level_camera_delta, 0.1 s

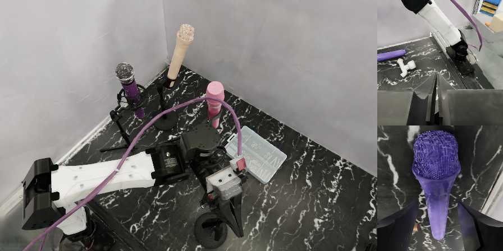R 519 805 -70, 5 100 7, 79 0 -61, 54. L 105 516 41, 48 1 -88, -88 -5 -48, 0. Camera 853, 0 87 49, 100 0 0

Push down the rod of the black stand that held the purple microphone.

R494439504515500489501 L500551500495500514500
